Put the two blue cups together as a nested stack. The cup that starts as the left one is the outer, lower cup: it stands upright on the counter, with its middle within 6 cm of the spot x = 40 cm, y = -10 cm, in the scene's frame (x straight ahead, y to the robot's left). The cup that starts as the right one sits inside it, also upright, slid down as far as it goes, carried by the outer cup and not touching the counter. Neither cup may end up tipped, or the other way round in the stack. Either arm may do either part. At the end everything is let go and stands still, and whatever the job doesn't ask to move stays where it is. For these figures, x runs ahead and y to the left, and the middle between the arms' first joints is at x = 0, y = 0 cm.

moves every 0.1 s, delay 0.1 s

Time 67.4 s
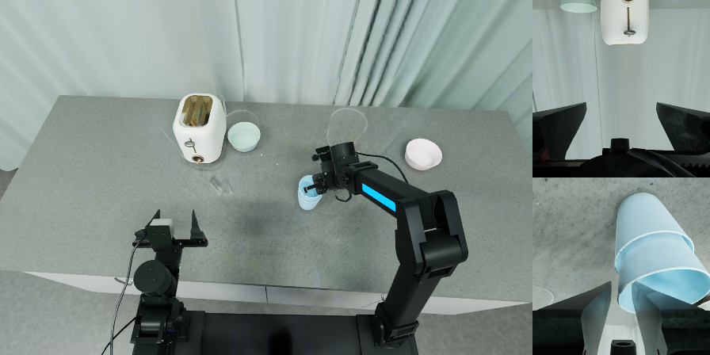C561 R537703358475588540407490465020 L440667320498509600400498498084

R501502499
R501502499
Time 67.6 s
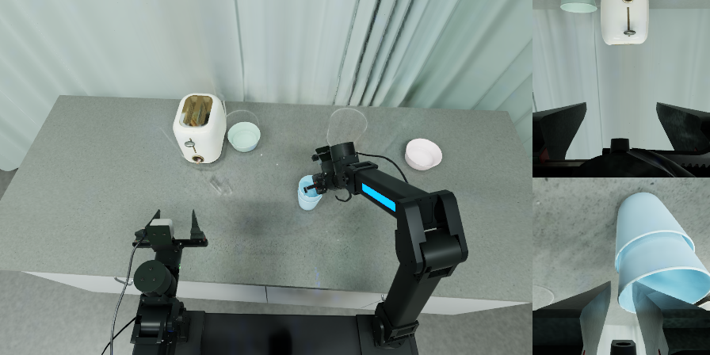C561 R537703358475588540407490465020 L440667320498509600400498498084

R501502499
R501493498499501500526
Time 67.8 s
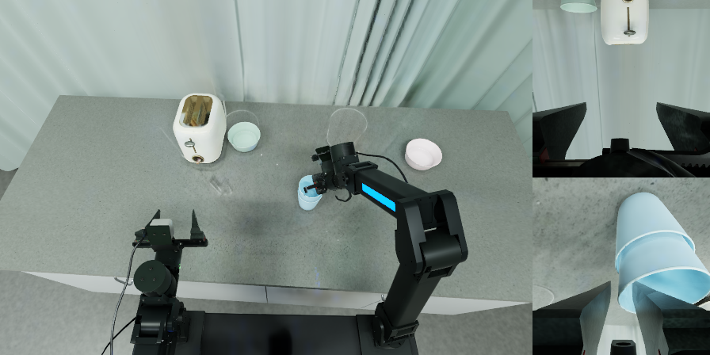C561 R537703358475588540407490465020 L440667320498509600400498498084

R501483498499502500526
R509469496500504500515
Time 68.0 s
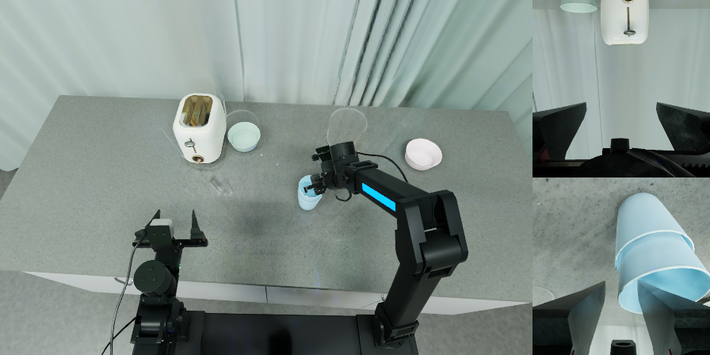C561 R537702358476589540407490465038 L440667320498509600400498498084

R518461493500506500500
R526471490499507500500
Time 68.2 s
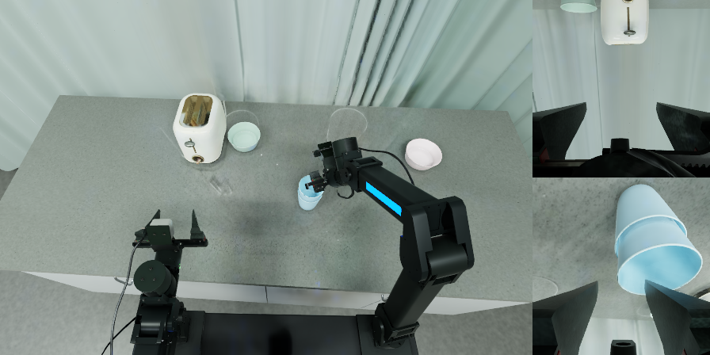C561 R539695358476588541406490467045 L440667320498509600400498498084

R527485489498506500500
R523495489498504499500
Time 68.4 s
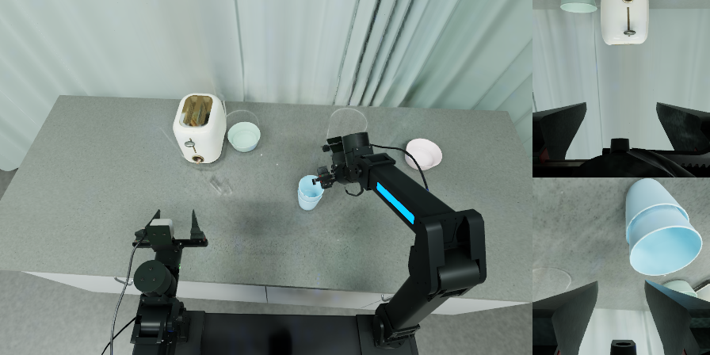C561 R544690356478588543405490471045 L440667320498509600400498498084

R517496491499502500500
R513495494500501500500
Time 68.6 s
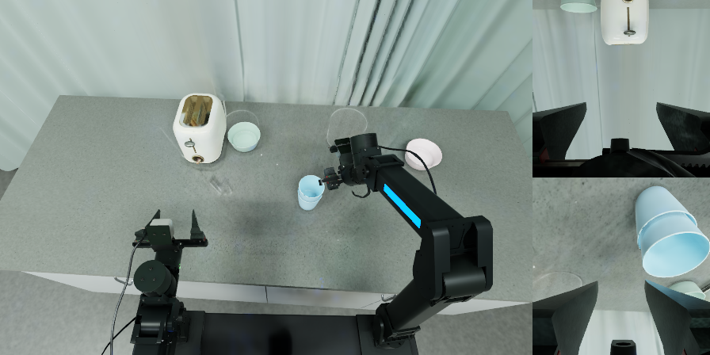C561 R548689355480588542404490474045 L440667320498509600400498498084

R507497496
R506498495499501500500
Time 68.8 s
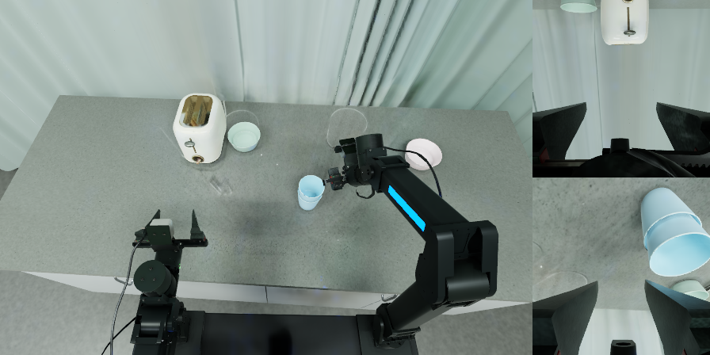C561 R550688354480588543404491475045 L440667320498509600400498498084

R507499495
R508499495499502501500
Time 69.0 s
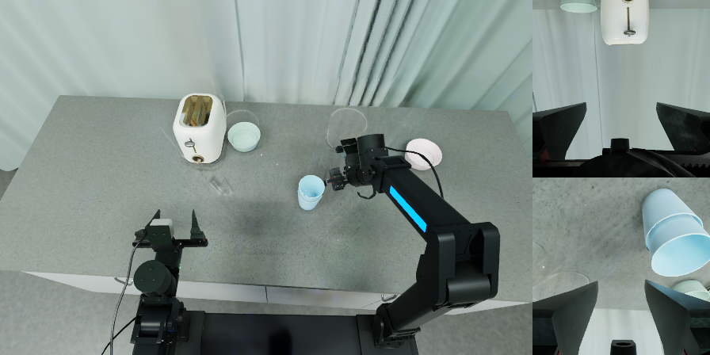C561 R551688354481588543403491476045 L440667320498509600400498498084

R507499495499502501500
R507499495500502501500
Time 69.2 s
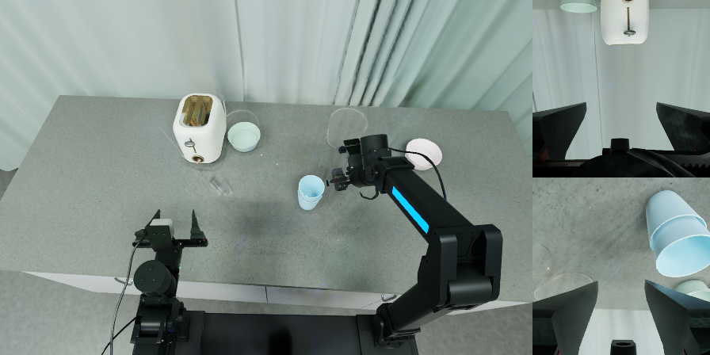C561 R553687353482588543403491477045 L440667320498509600400498498084

R507499495
R504499497
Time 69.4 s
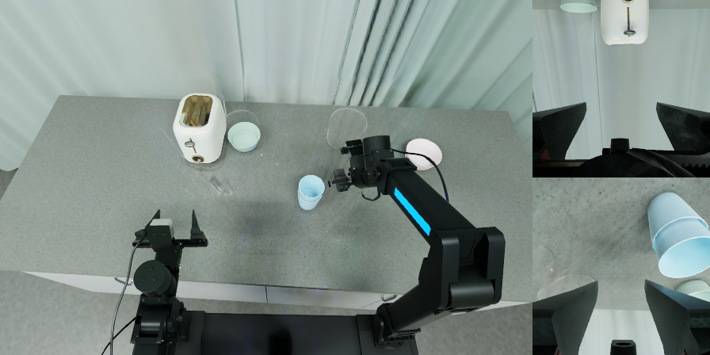C561 R554687352482589543403491479045 L440667320498509600400498498084

R501498499
hold
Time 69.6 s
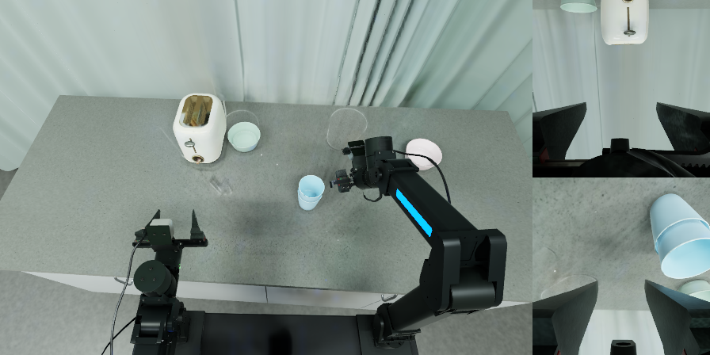C561 R555687352482588543403490479045 L440667320498509600400498498084

hold
hold
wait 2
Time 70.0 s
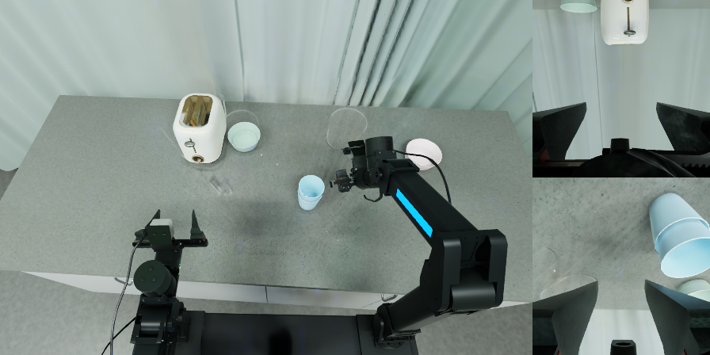C561 R555687352482588543403490479045 L440667320498509600400498498084

hold
hold
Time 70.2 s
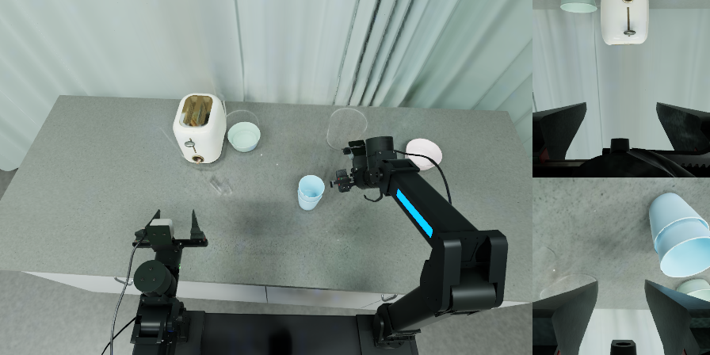C561 R555687352482588543403490479045 L440667320498509600400498498084

hold
hold
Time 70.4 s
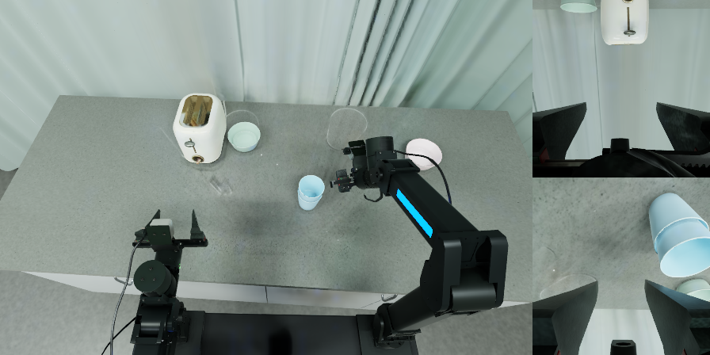C561 R555687352481588543403490479045 L440667320498509600400498498084

hold
hold
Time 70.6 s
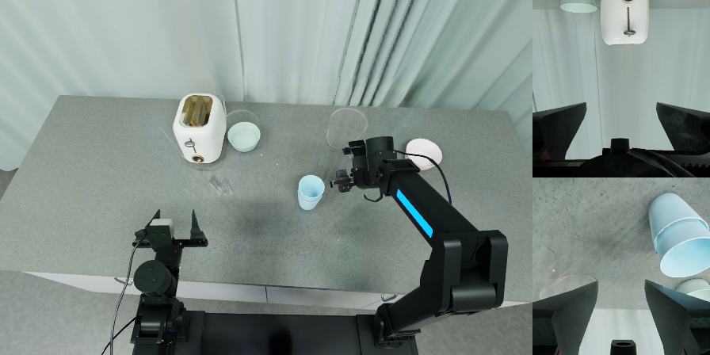C561 R555687352481588543403490479045 L440667320498509600400498498084

hold
hold
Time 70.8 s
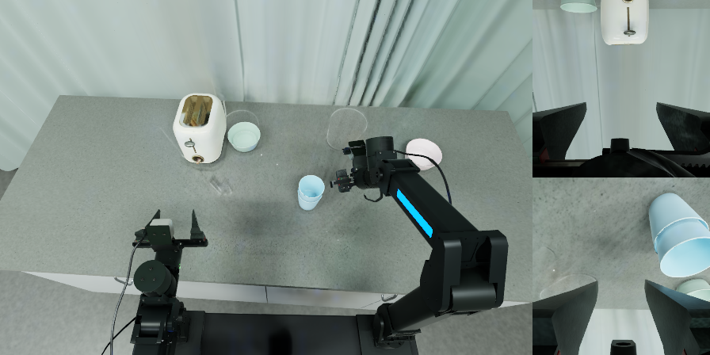C561 R555687352481588543403490479045 L440667320498509600400498498084

done
